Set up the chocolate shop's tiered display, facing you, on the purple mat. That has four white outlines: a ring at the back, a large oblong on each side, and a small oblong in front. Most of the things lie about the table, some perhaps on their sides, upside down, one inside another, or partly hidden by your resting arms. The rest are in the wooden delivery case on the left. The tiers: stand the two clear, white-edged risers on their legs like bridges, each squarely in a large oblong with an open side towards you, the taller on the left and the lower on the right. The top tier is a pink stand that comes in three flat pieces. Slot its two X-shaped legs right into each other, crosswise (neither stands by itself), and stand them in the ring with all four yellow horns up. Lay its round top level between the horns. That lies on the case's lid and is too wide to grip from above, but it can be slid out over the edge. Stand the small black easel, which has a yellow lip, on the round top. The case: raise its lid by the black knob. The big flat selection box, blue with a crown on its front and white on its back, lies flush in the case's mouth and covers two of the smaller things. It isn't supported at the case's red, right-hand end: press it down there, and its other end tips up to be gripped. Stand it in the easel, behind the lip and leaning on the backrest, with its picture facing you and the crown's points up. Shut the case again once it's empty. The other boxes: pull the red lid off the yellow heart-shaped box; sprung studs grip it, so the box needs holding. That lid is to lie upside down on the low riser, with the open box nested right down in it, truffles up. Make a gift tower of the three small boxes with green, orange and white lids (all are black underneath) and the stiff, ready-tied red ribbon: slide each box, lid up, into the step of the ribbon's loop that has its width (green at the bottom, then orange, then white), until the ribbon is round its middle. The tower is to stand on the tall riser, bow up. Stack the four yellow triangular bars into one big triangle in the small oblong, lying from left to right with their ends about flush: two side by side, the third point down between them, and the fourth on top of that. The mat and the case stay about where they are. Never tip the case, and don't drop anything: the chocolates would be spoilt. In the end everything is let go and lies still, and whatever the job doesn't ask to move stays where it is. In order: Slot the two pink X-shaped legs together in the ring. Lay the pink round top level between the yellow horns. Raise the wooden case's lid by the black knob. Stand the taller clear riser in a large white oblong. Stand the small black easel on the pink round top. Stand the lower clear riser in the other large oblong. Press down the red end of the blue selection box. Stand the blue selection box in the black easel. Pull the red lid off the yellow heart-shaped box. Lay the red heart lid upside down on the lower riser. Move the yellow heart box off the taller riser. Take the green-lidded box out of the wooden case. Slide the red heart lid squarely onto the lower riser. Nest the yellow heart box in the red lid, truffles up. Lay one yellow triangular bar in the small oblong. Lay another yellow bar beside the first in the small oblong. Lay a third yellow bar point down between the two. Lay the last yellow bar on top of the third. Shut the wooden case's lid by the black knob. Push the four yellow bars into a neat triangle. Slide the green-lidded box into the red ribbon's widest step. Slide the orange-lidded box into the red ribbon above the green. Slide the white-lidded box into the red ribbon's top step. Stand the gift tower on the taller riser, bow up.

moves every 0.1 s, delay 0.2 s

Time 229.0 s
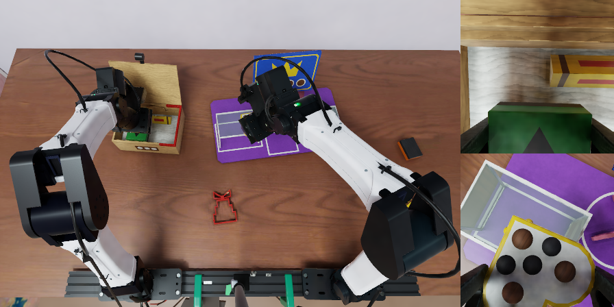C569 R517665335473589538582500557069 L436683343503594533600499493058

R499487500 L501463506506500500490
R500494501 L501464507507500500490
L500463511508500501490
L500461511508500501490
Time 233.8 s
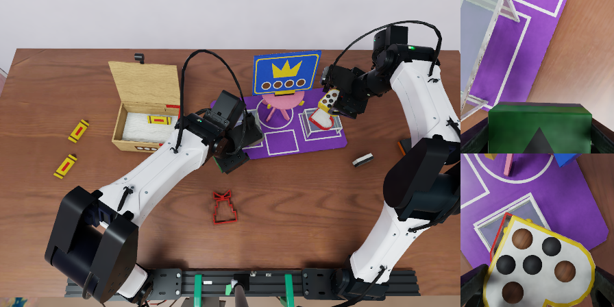C569 R574665351475594524536487592069 L507671313533593517547499412058

R499526491494499504490 L531511491501515499490
R499523491494499504490 L535514491502516499490
R499522491494499504490 L542518487501518499490
R499522491494499504490 L534517486501516500490
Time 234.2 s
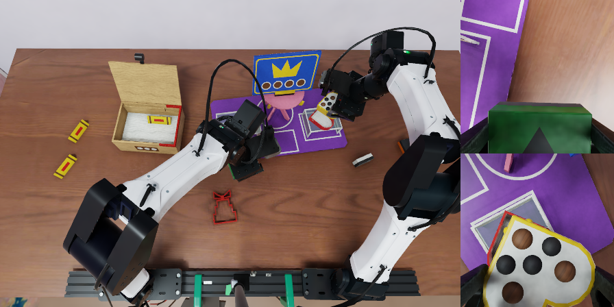C569 R574668351475594523535487593069 L516674308535593511533499406058

R499522491494499504490 L533516487501515499490
R499519492495499503490 L536517489502516499490
R498510495498499502490 L541519487501518499490
R498502499 L534518486501516500490
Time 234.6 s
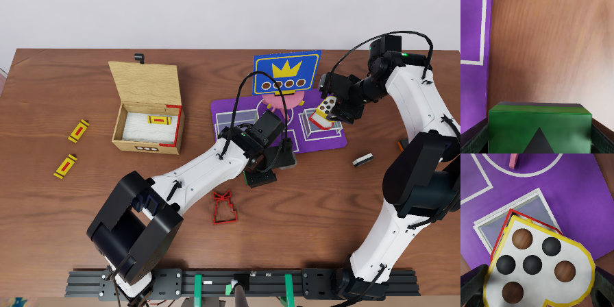C569 R574672349473594520535491593069 L526679304536593506519499402058

L522520491501511499490
L512521497501507499490
L506518499500504500490
L502521496499504501490
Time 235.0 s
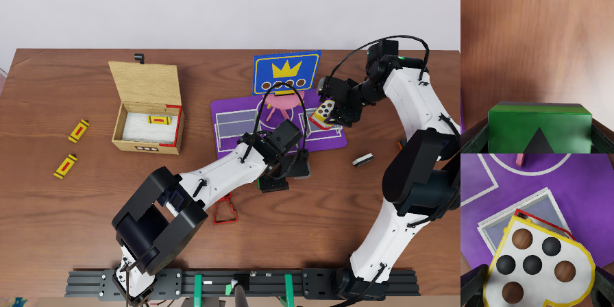C569 R574674348471594518535493593069 L535684301537593502507500400058

L502522496499503501490
L501521494499503501490
L498523492498503502490
R501498500 L497524491498503502490
